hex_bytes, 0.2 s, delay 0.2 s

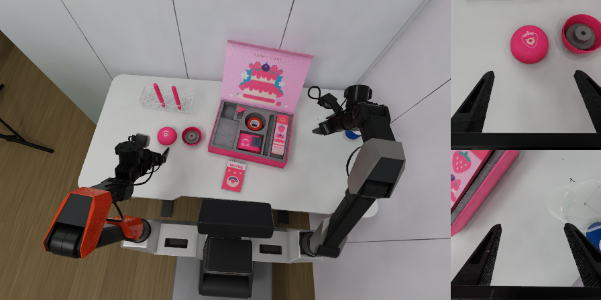R 379 764 415, -15 92 37, 87 -5 49, 73. L -252 817 348, 17 55 82, 98 0 -21, 94. Camera 907, 2 92 39, 100 -2 0

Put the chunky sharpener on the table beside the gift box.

88D6E48308988247084338008008008008008000E7
